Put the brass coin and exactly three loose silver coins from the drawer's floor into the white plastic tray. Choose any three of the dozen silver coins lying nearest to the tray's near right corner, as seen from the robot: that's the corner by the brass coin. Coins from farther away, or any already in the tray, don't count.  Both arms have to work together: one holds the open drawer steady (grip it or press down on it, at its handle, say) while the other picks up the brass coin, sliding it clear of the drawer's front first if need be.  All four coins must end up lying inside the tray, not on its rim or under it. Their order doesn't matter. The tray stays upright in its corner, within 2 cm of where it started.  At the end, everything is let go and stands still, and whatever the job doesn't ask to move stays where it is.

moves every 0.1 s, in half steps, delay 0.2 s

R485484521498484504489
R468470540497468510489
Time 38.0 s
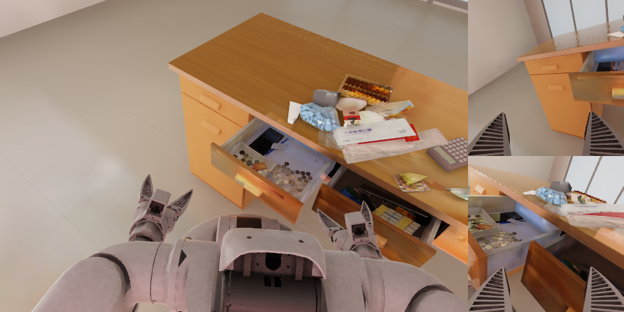C548 R584701382506540591596473506119e551659225 L458692392507534594595527483118e395633254

R457452556500452494474
R455446563503442476481 Le513512483
R457452556508440460472 Le515514479
R463460548513442449483 L496498502
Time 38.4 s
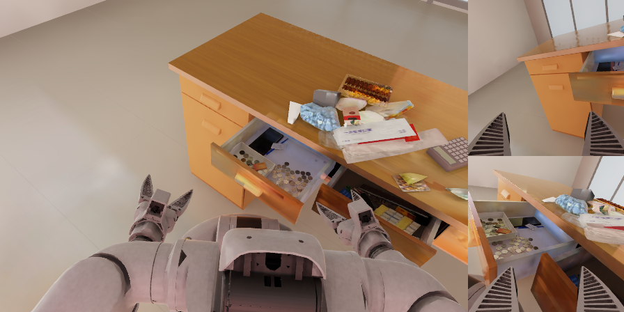C548 R579696389484543589591472530090e564674234 L458692392508534594595527483118e395634254

R464468540515442445472
R468474538517442443483
R470474536519442443472 L508504502502504506500e510514491
R472476534519444443482 L514510503507508512500e506516498
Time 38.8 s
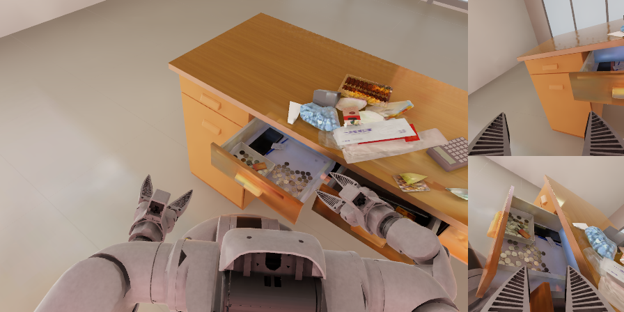C548 R571690397464546581558443558051e593683249 L458692392507534594595527483118e396635252

R474478532521444445487 L516518505509512516487
R474480532523444445500 L522520507511516519487
R476482529525444445500 L528522506513518521486
R475484527525444445500e589434589 L528522506513518521493
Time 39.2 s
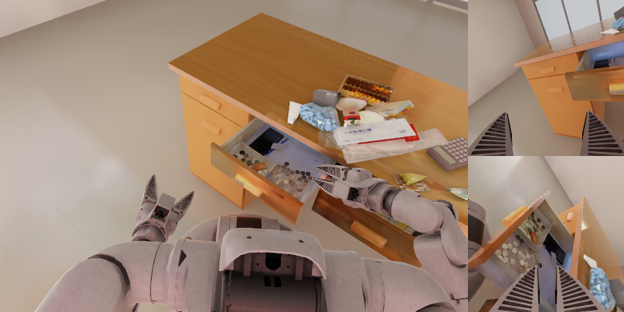C548 R565686403453552571508422562025e614678265 L461694393510530595591536479108e396637254

R477486523525444445500e581422592 L528522506513518521487e492520529
R477488523525444447500 L529522508513516521491e495524526
R479488523525442447500 L529522510513516521487
R481486525525442447500 L529518512513518523492
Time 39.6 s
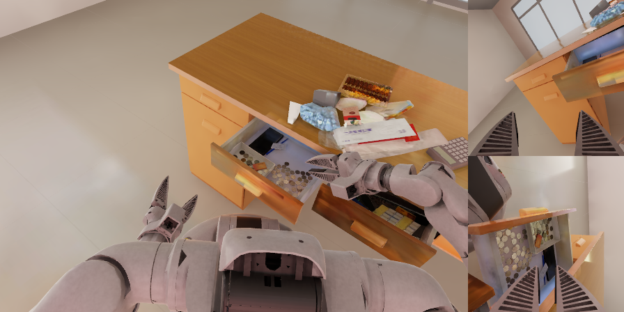C548 R560684407447559561458420542024e630666282 L466698393518524596581552472090e393640261

R485486525527442448500 L531518510513518523487
R487484525527442448500e531378592 L533518510513518521492
R491484523527440448500e502454614 L533518512515518521487
R490466533533434448500e470516646 L531518512515516521492
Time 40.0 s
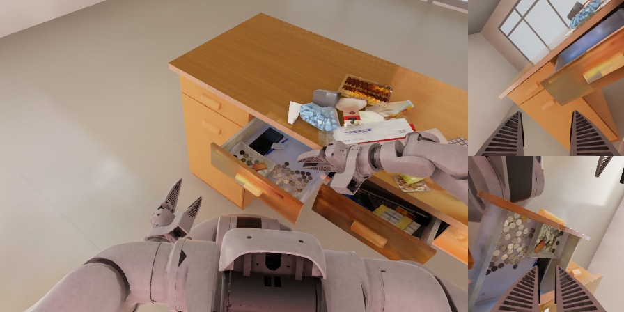C548 R554686410446569549424436506024e639648300 L472703395526519595568566468072e391643269

R482460539537422444500e446532675 L531516514513516521486
R472460540539412438500e431518692 L531516514513516523491
R468462540541406438500e444454675 L533520514513518523500
R468464538539406440500e468388640 L533520516513518523500
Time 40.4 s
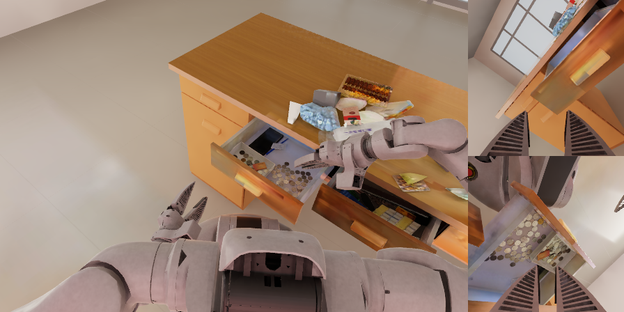C548 R554688410450577539413457474024e637646317 L479706397534514593554578468053e390646277

R478466529533412444500e482356601 L535518518515516523500
R489468525529414444500e482356579 L535518518515516523500
R493476518525410445500e478372565 L533516522513516523500
R493484514523402443500e473382556 L535518522513516523500
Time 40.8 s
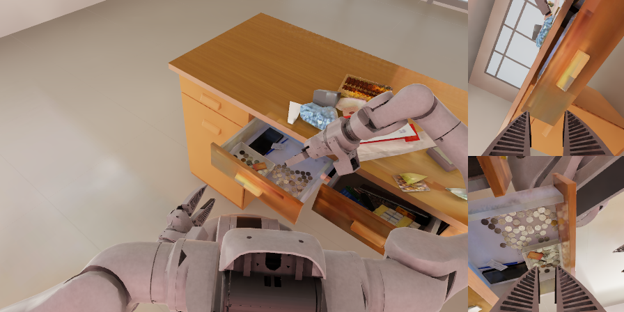C548 R548689414456585531429489431024e631637338 L486711398544512589537588470050e390650285

R492492508521394441500e471384550 L535516522513516523500
R490496505521386439500e467382546 L535514524513514521500
R494500496518378437500e462384544 L535514522513514521500
R500504492515376437500e456388543 L535512524513514519500
